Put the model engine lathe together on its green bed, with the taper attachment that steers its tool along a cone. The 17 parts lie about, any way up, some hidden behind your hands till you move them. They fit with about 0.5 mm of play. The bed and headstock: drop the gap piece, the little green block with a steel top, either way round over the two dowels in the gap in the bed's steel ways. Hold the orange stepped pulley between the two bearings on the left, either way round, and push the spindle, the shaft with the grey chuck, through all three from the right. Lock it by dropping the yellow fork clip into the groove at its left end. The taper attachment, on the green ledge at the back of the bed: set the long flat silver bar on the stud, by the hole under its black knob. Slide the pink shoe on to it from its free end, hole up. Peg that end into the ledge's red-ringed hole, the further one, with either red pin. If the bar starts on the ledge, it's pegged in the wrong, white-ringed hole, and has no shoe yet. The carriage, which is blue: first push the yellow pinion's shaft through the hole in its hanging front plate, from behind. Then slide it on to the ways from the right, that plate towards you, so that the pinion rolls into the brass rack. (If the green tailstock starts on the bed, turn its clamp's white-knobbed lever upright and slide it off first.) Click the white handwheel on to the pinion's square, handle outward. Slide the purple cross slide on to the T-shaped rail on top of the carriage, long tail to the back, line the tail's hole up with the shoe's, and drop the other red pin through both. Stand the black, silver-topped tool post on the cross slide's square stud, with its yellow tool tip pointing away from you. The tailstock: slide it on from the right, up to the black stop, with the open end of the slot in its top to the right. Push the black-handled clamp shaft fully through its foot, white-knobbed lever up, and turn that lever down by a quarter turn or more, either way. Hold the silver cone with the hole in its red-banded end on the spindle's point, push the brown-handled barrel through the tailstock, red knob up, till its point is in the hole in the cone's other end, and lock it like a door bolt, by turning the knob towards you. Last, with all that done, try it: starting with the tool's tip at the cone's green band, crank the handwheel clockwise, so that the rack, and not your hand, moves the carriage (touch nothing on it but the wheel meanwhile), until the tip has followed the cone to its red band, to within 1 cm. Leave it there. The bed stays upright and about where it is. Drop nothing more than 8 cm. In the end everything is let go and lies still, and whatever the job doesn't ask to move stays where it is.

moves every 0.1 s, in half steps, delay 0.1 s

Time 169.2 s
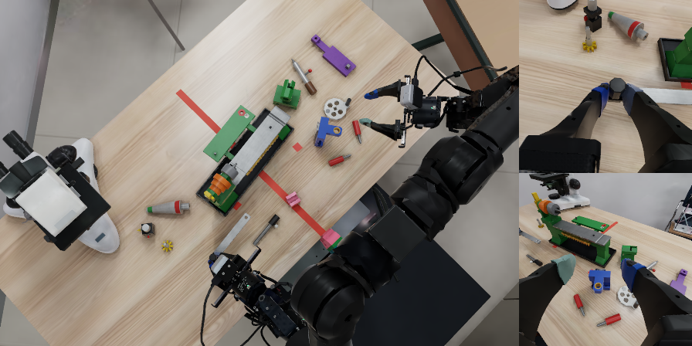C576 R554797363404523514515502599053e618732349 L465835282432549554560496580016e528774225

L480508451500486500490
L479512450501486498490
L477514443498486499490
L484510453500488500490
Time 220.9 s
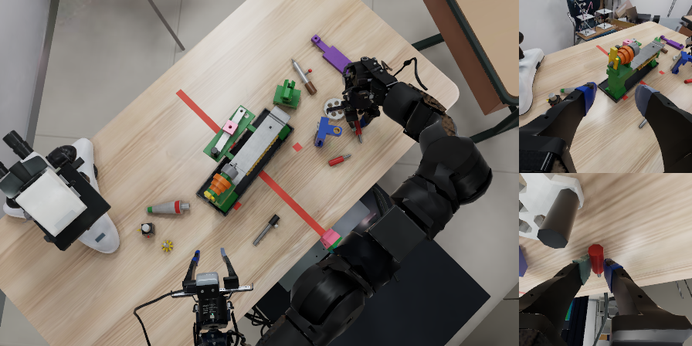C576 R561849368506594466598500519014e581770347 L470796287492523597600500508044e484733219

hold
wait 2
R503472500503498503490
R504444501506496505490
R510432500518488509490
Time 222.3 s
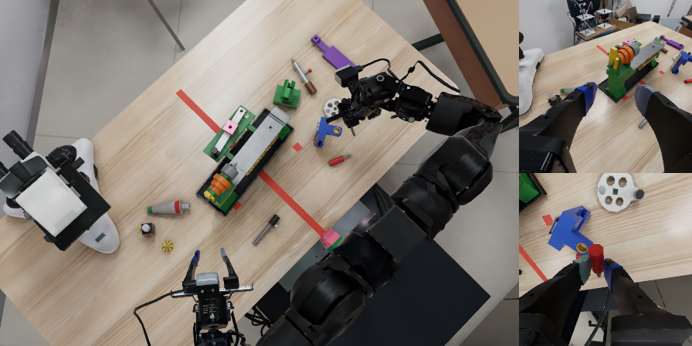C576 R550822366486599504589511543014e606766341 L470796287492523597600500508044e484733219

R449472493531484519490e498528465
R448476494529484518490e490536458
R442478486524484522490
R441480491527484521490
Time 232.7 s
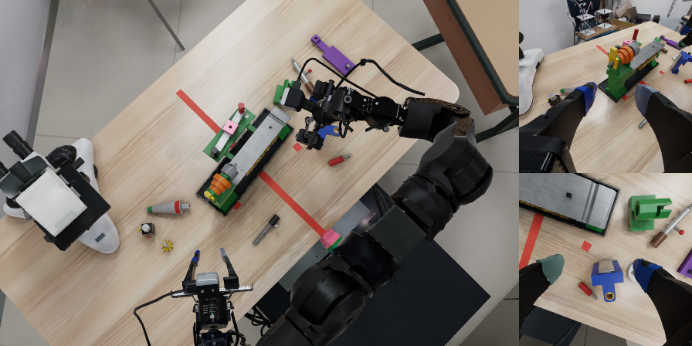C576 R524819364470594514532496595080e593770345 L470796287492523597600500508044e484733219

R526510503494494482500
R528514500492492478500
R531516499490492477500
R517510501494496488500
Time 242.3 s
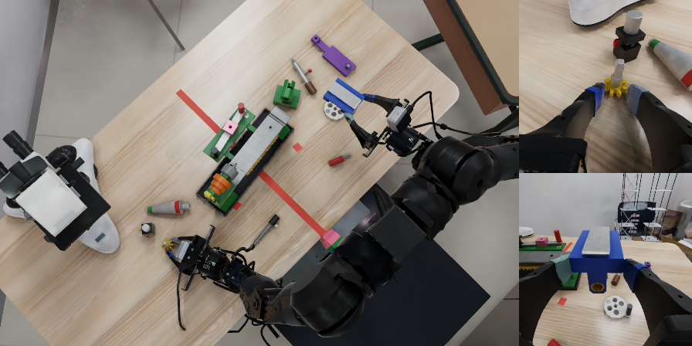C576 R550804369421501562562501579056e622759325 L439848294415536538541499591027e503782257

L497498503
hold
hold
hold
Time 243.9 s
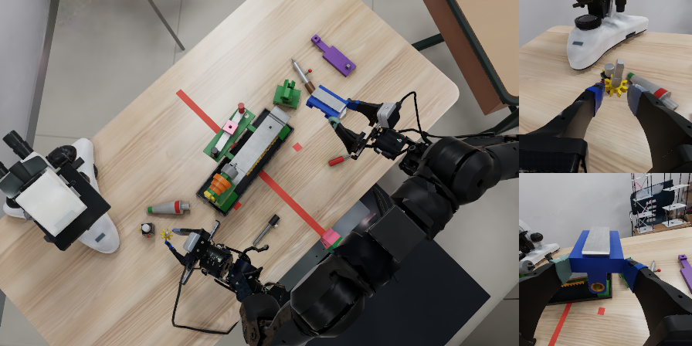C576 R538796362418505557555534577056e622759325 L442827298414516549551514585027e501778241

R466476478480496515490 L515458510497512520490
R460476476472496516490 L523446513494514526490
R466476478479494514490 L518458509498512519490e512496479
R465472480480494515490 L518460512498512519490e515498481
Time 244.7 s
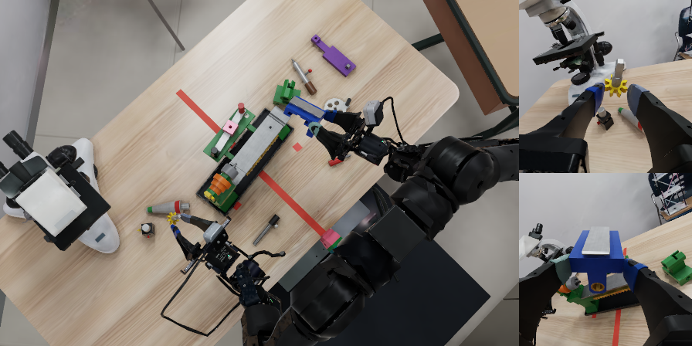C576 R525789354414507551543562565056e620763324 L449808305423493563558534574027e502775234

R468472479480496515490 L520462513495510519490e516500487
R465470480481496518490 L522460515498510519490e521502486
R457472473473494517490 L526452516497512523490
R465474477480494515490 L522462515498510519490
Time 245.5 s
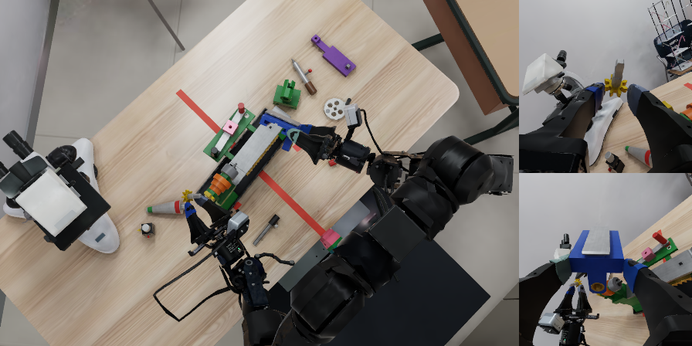C576 R512780346410505544526586544056e613771318 L459790313443474578555558560027e502773231

R460466476475494518490 L533460526496512525490
R466470478480494515490 L527466521498510519490
R483482486492496509490e482514468 L524466522499510520490
R494490495e489508466 L535460530495514529490e512508504
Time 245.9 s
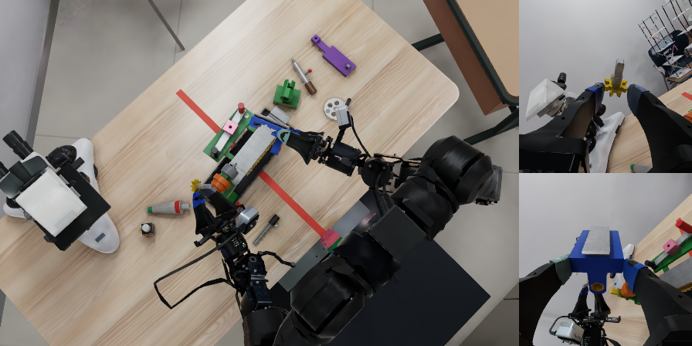C576 R506776343409503541519592536056e609775314 L465785318453469583551567554027e503774231

R498496499 L527466524499510520490e520512503
L521470522501506518490
R498498493 L541474533494514526490
R498498493e495502481 L531478525498510519490
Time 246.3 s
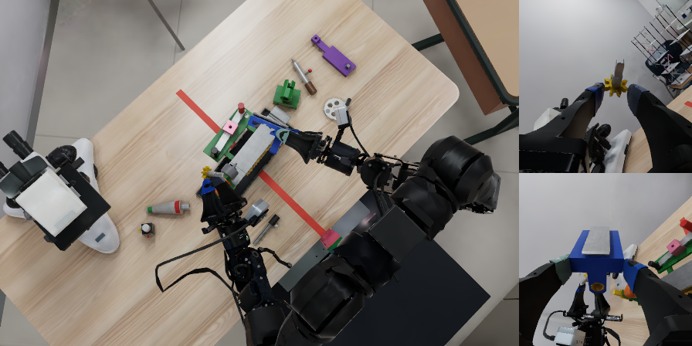C576 R507776344409502542518592535056e607776310 L473779325468464588543577547027e505775232

R498498496e494502475 L531478528501510518490e522518518
L541482538497514526490e527524524
L527484527499508517490
L527494524497508516490
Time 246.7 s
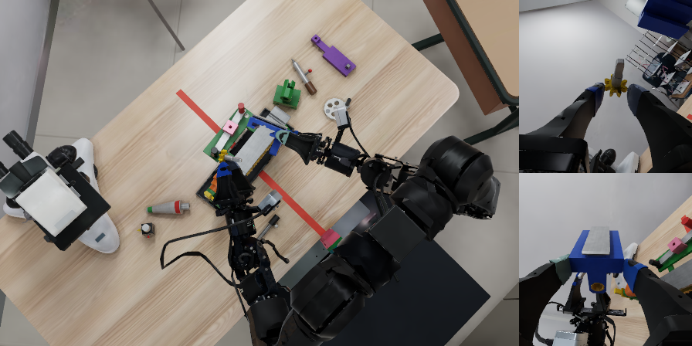C576 R506776343409502541518592534056e607776308 L481776331482462591536584542027e506778236

L533496529498510522490
Re493502477 L532500531499510520490e519518528
Re493502477 L516500518500506510490e529518521
L507504511499502507490
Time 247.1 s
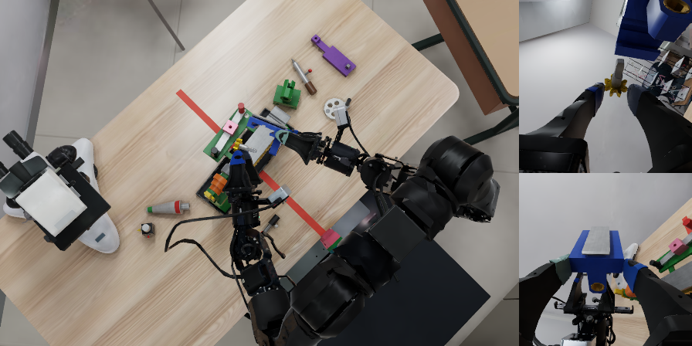C576 R506775343409502541517592534056e606776306 L487775337493461592528588539027e507780240

L510510510497502510490
L514512511498504509490
L511504512501504508490
L508504509499502507490e517510517
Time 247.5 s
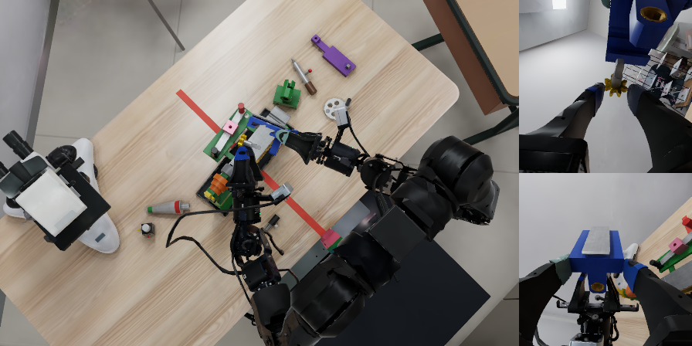C576 R506775343409502541517592535056e606776305 L489777339499463593522591536027e509781242

Re494500482 L508504509501502506490e523510516
Re494500482 L503504505502500504490
L506510505498502506490
L502504504
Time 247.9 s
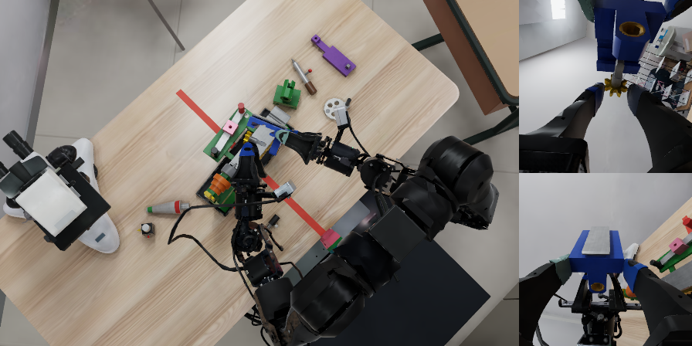C576 R506775343409502541517592534056e605776303 L491778340502464593520592535027e511782245

L500498503e512504507
Le513504506
L494500498
L495502496
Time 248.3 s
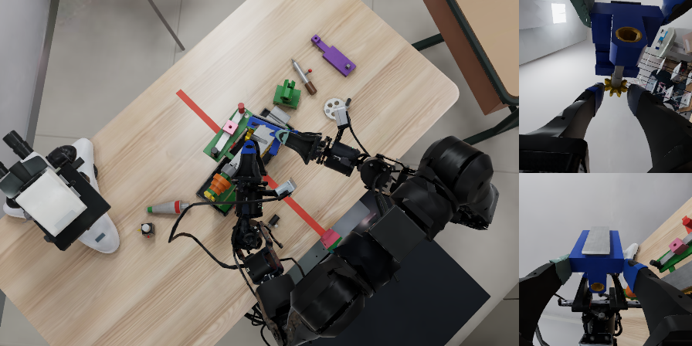C576 R506775343409502541517592535056e605776303 L492778341504463593518592536027e512783246

L497504497
hold
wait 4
L503500497
L505500494500498500490
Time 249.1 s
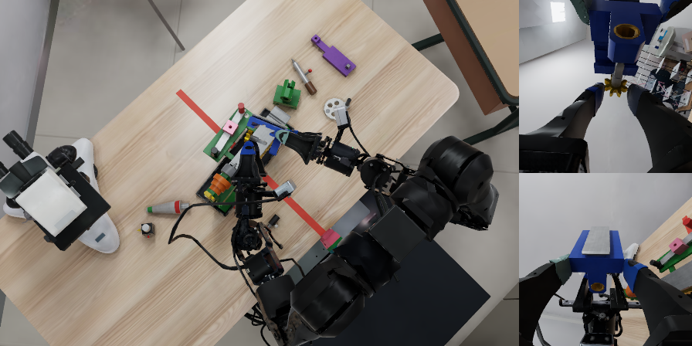C576 R506775343409502541517592535056e605776303 L492779341503464593519592535027e513783246

L509498492
L508496493502496501490
L507494495e526504503
L505496497e526504506
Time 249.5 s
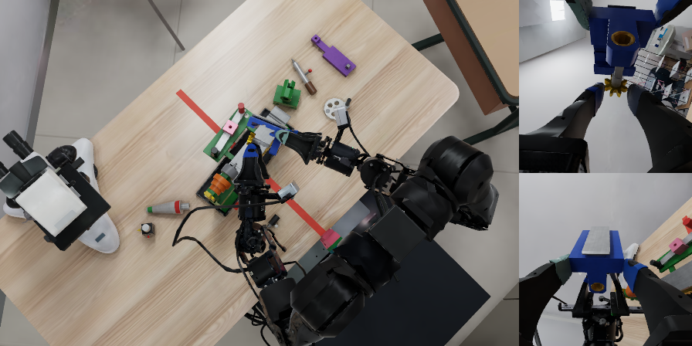C576 R506775343409502541517592535056e605776303 L493779340501464593517592535027e515783245

L504494498
L504496498
L507498498
L508498499
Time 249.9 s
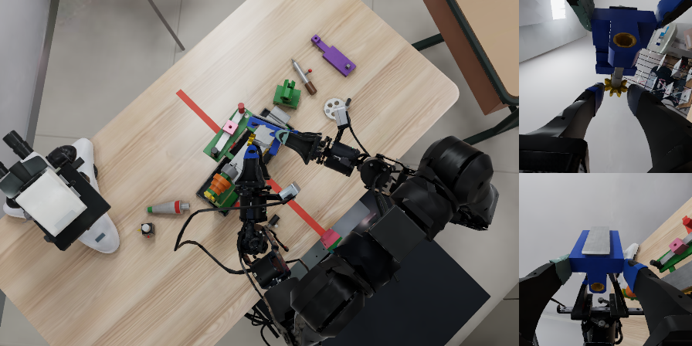C576 R506775343409502541517592535056e605776303 L493779339501464593518592535027e517783245

L508496499e520502503
L510496498e522502505
L511496496
L514498496
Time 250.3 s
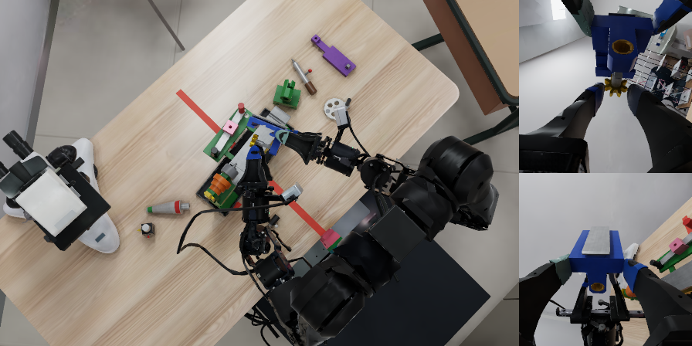C576 R506775343409502541517592535056e605776303 L494779339501464593518592536027e520784245

L512496497
L512496497
L514496496
L511496496
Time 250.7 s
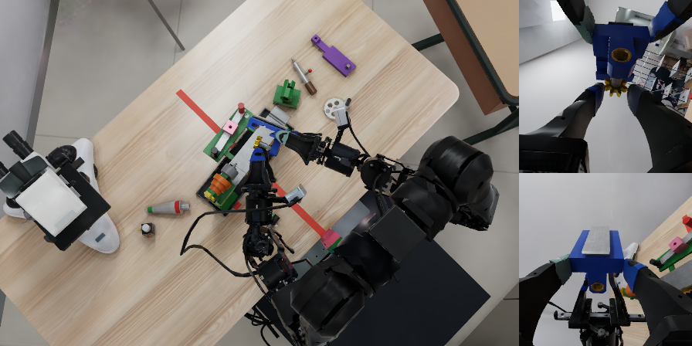C576 R506776343409502540517592534056e605776303 L497779338501464593517592535027e522783244

L507496498
L503496500
L503496500
L503498500e509502505
L503498500e509502505
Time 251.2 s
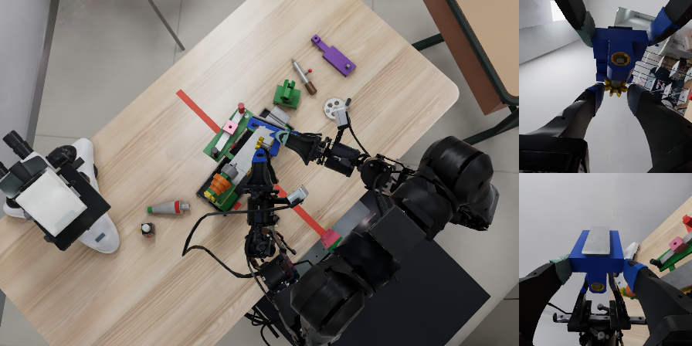C576 R506775343409502541517592534056e605776303 L498779337501464593517592535027e522783244

L500498500
hold
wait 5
L500500500500500500507
L502500501
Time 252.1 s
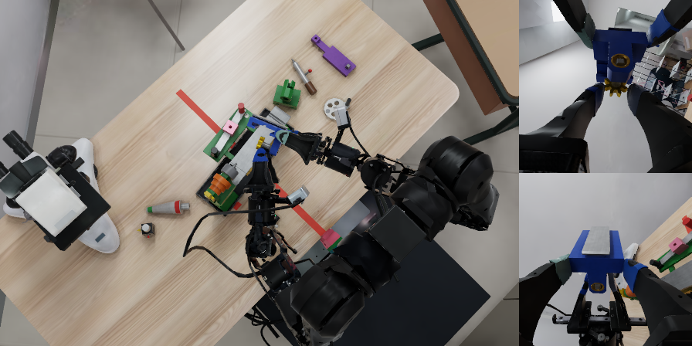C576 R506775343409502541517592534056e605776303 L498778337501464593517592535027e523783244

L502500501500502500500
hold
L503500500
L506500499
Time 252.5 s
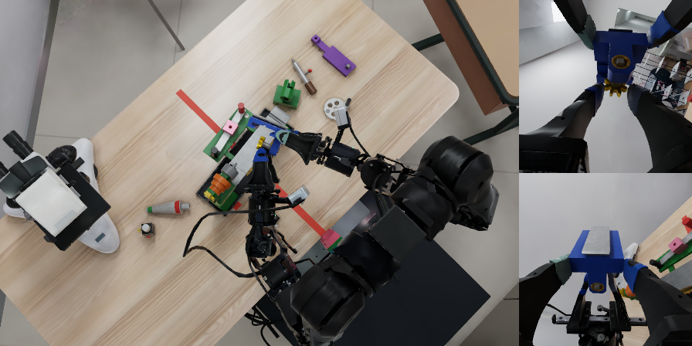C576 R506775343409502541518592534056e605776303 L498778337502464593518592536027e523783244

L507500498
L508500496
L511500496
L512500497
L514500496
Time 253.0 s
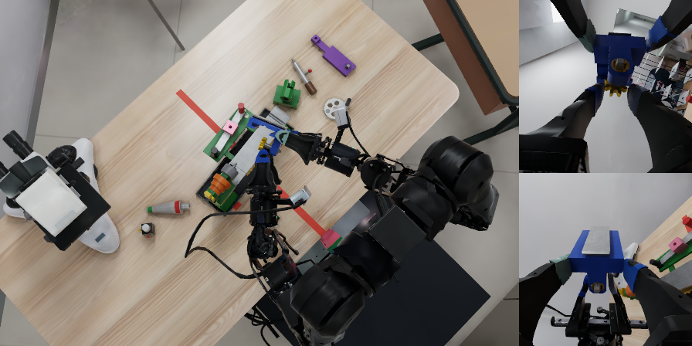C576 R506776343409502540518592534056e605776303 L499779337501464593518592535027e524783243

L515498494
L518498494
L517500495
L511500496
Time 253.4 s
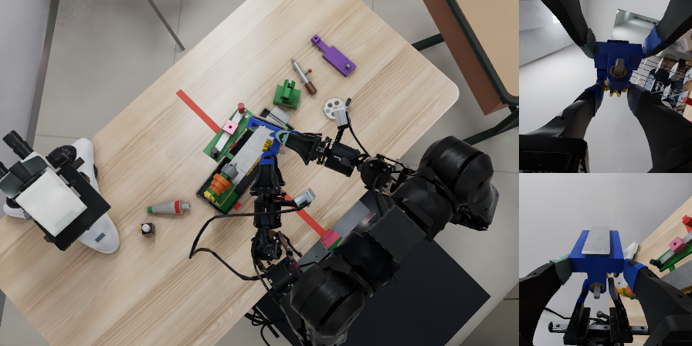C576 R506775343409502541518592534056e605776303 L502778336502464593517592535027e526783242

L507500498
hold
hold
hold
L500500500500500500518
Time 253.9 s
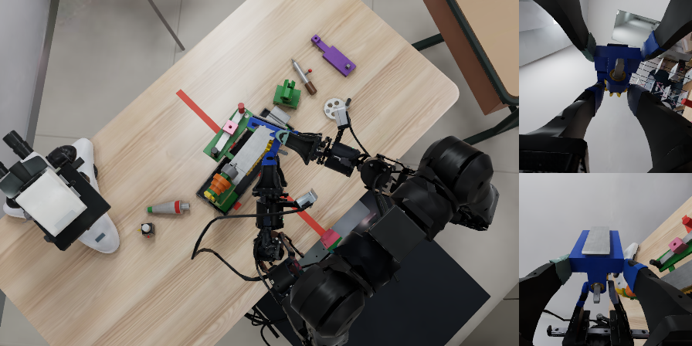C576 R506775343409502541518592534056e605776303 L502778335502464593517592535027e526783242

L497500500500500500518
L497502500500500500512
hold
L499510482
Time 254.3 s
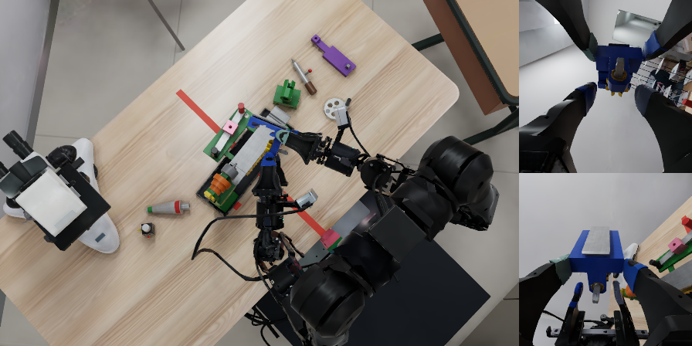C576 R506776343409502541518592534056e605776303 L502778335502463593517592536044e526782241

L499516463
L498524452497500497500
L494524454495500496500
R530498498512502492490 L484522459491500482500e520488478
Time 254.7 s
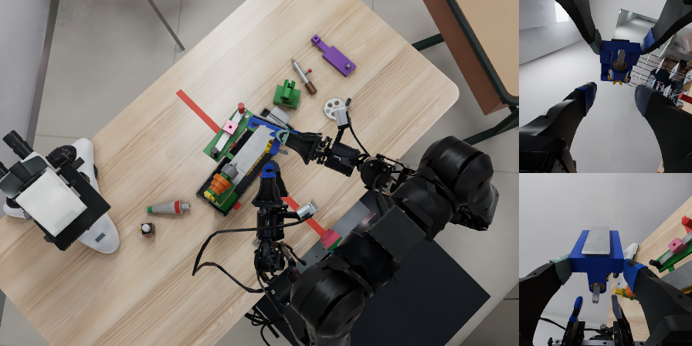C576 R506776343409502541518592534056e607775302 L502781328501463593519591536044e528781237

R559496496524504486490e554460484 L476518463487500472500e522488479
R551498497517504488490e544466484 L480508477492498478500
R544516515517504485490 L485508477493500479500
R551526533525506484490 L479512472491502472500
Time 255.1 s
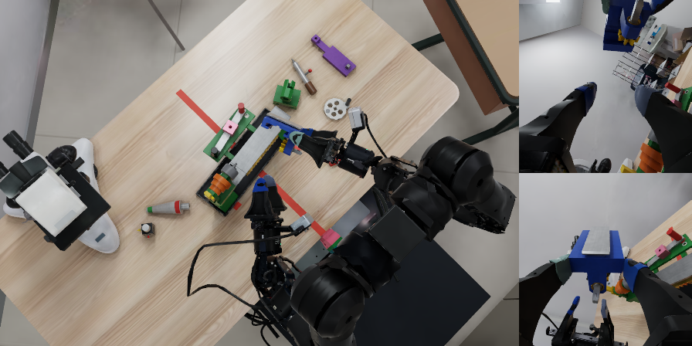C576 R515775344410503543525585546056e613771301 L498783322494468595535588532044e530778233

R540522530520506488490 L483512476491502480500
R532538531518504484490 L485510477491502480500
R531542541524504483490 L479510472490502471500
R528538538520506485490 L482510478491500480500
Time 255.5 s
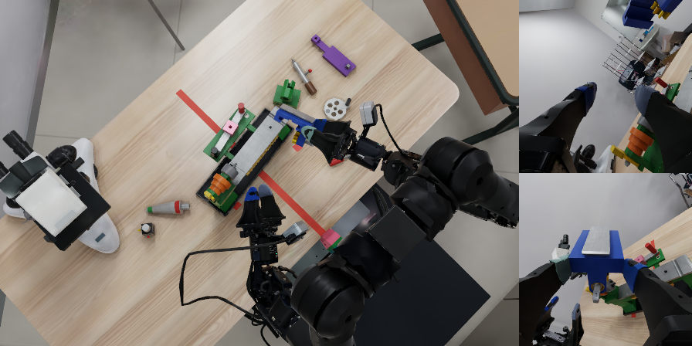C576 R522779349412503546532576556056e617768303 L495785318491474596549583527044e530776229

R522540536520504485490 L483510476492500481500
R520546542525504484490 L479512472490500471500
R518540538518506487490 L482510478491500480500
R511542537520506488490 L483508476491502480500
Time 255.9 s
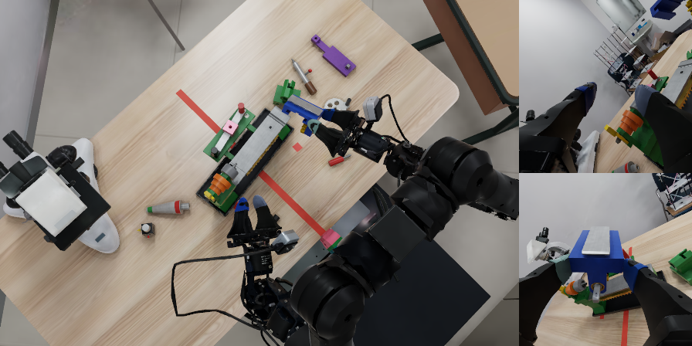C576 R526789357414506550543562566056e617768307 L490787312487482598563575522044e529773224

R510548542527506486490 L478512470490502471500
R508546535518506487490 L480512477491500480500
R503546531519504489490 L483510479491500480500
R500552536526504487490 L479512472490502471500
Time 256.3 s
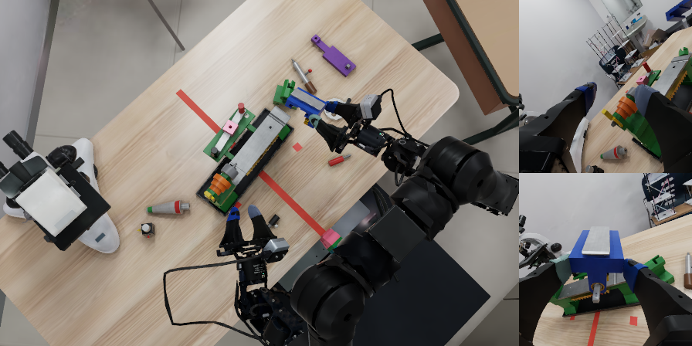C576 R528796364415504553548547574056e614771310 L487788308485490598575563518044e528771221

R502548530517506488490 L483510476491502480500
R497546526519506489490 L483510476491500480500
R492554529526506487490 L480512471490500471500
R496550525517506488490 L483510476491500480500
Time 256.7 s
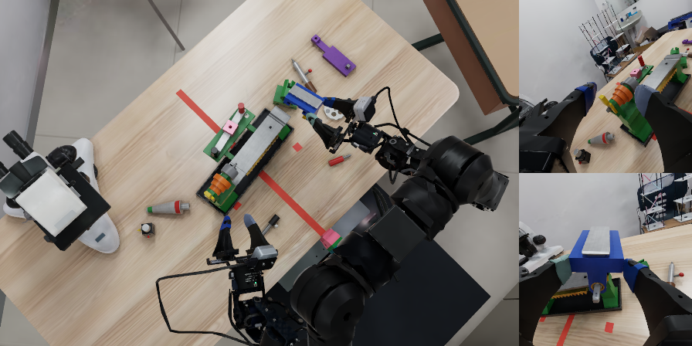C576 R527807369417504556554529579056e608775313 L482790302484498599586549514044e526768218

R491546524519506489490 L483512476491502480500
R487554526528506487490 L480512471490502471500
R489550520518506487490 L479510475491500480500
R486546517517506488490 L482512475491500480500
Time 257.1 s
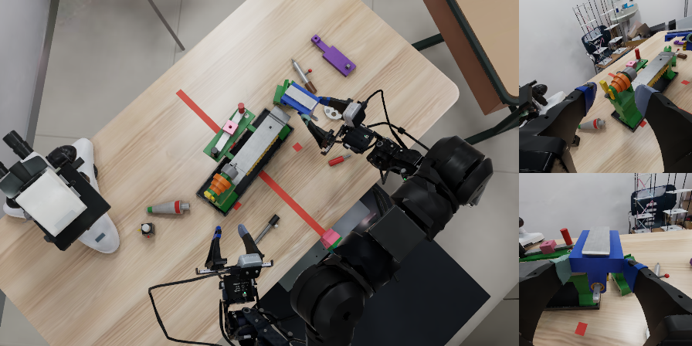C576 R526816372419503558558515580056e600779316 L479791298485505599592538512044e524765216

R482544516523506490490 L480514474489500476500
R483550515519506489490 L480514474491500480500
R490524510509502495490 L482512475490502477500e464470481
R495504506 L481514472490502474500e456462478
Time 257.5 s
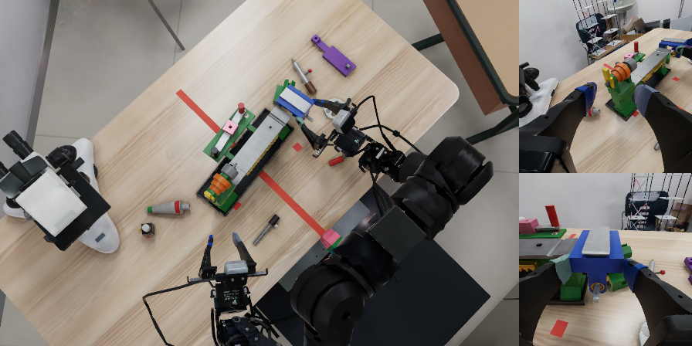C576 R523826374421502561561502579056e591782319 L475793293486512598597521511044e521762214

R500496503 L486514476489502478500
L494514485493502487500
L494510488495502491500e470472489
L490506487496500489500e462464487
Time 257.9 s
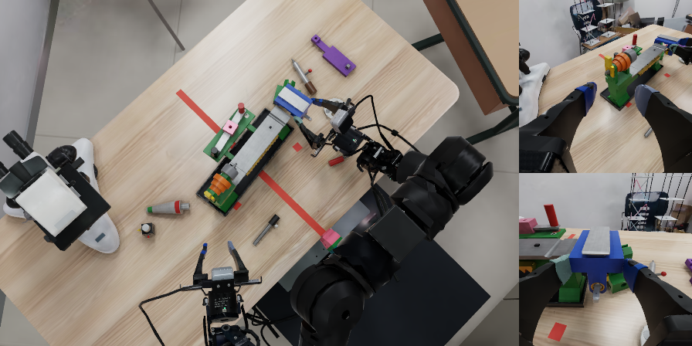C576 R523825375421502561561502579056e590782319 L473794290489518598599511509044e516758211

L494510485492502488500
L494510485493500487500
L491508485494500488500
L488506486496502489500e463468498
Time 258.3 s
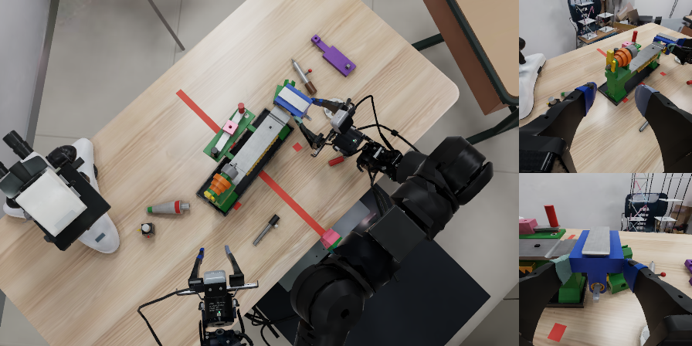C576 R523825375421501561561501579056e590782319 L471795287491522597600502509044e510752210

L493506489495502493500e460464499
L502508494494502498500
L503504497
hold
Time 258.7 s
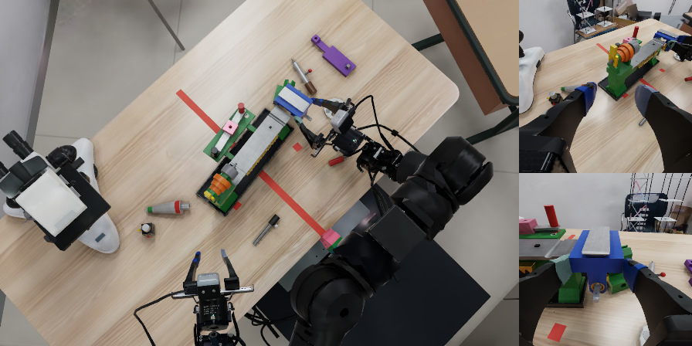C576 R523825375421501561561501579056e590782320 L470796286492525597600500508044e505748209

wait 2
R498502499
R497502497503500500490
R495502496
R493498497
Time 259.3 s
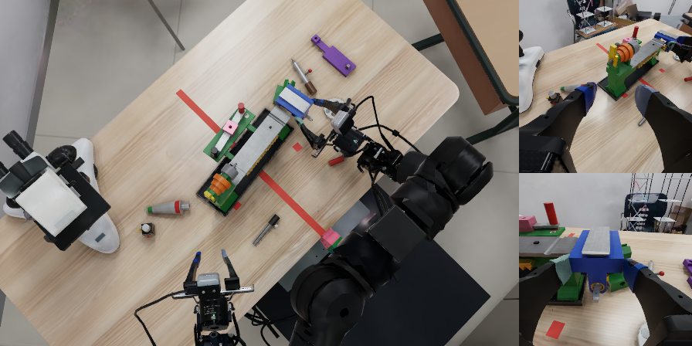C576 R523826375421501561561499579056e590782320 L470796286492525597600500508044e505748209

R493498497
R494498498
R493498497
R492500494
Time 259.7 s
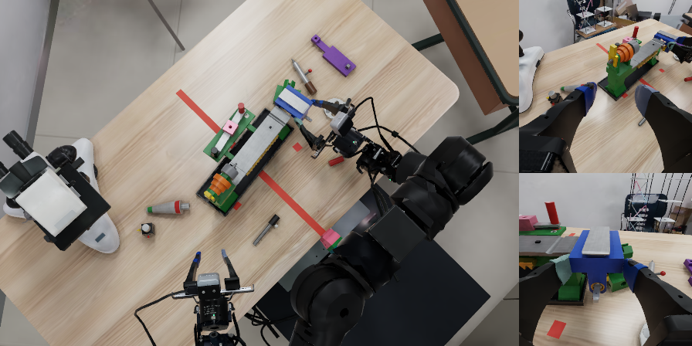C576 R523826374421501561561499579056e589782319 L470796286492525597600500508044e505748209

R492500494
R492500494
R494500495
R493500497
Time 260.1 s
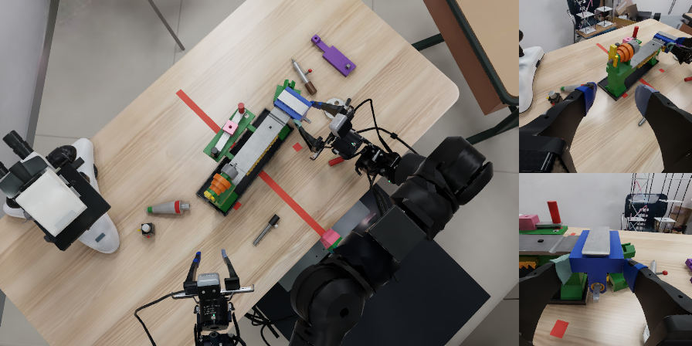C576 R522826373421501561561499579056e589782319 L470796286492525597600500508044e505748209

R491500495
R491500495
R491500492
R489502488498498499490
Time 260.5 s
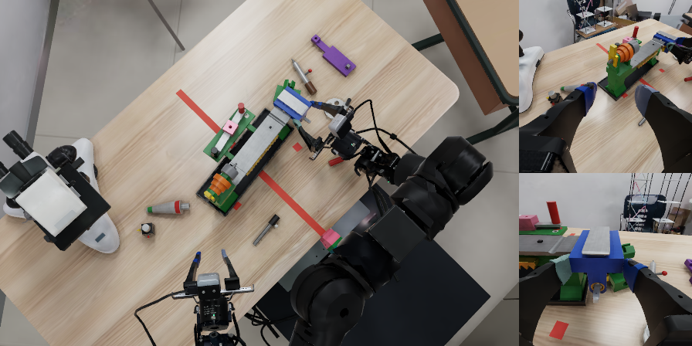C576 R522826373421500562562499579056e588782319 L470796286492525597600500508044e505748209

R492502488
R490502490
R490502490
R493502492
